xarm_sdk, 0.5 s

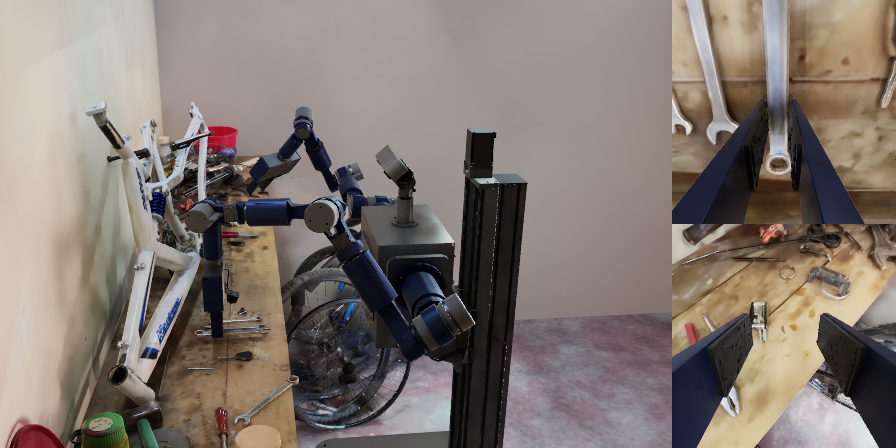R 421 -674 137, 49 -49 -72, -71 -71 0, 50. L 519 102 27, 0 0 -100, 0 100 0, 14. Base. Head 0 42. Camera 402 1659 855, -10 -93 -34, -99 11 0
right.set_servo_cartesian([421.4, -674.0, 136.7, -179.8, -43.6, -45.0])
right.set_gripper_position(494)
left.set_servo_cartesian([519.4, 101.6, 27.2, -180.0, 0.2, -179.9])
left.set_gripper_position(141)
base.move(0.0, 0.0, 0.0)
head.move(0.0, 41.9)

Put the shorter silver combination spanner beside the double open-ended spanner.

right.set_servo_cartesian([421.4, -674.2, 137.0, -179.8, -43.7, -45.1])
right.set_gripper_position(493)
left.set_servo_cartesian([519.1, 100.9, 15.1, -180.4, 0.2, -179.8])
left.set_gripper_position(0)
base.move(-0.1, 0.0, 0.0)
head.move(0.0, 41.8)
